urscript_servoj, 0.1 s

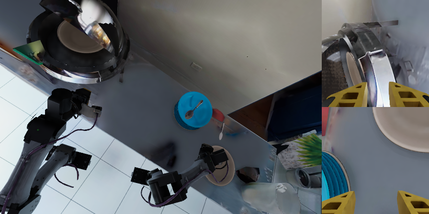R joints -55 74 51 -31 -11 38, 219 -485 136, 48 -36 -80, -87 -10 -48, 40. L joints -3 46 62 -47 6 94, 261 200 305, 84 -15 -52, -51 9 -85, 18. Camera -4 0 988, 42 -17 -89, 23 -93 28
servoj([-0.9578, 1.2961, 0.8940, -0.5483, -0.1857, 0.6672]) # right
rq_move(146) # right
servoj([-0.0554, 0.8103, 1.0737, -0.8155, 0.1054, 1.6330]) # left
rq_move(205) # left

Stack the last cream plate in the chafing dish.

servoj([-1.0329, 1.2244, 0.8435, -0.5018, -0.2246, 0.7393]) # right
rq_move(144) # right
servoj([-0.1558, 0.6802, 0.9846, -0.7375, 0.0888, 1.5936]) # left
rq_move(206) # left
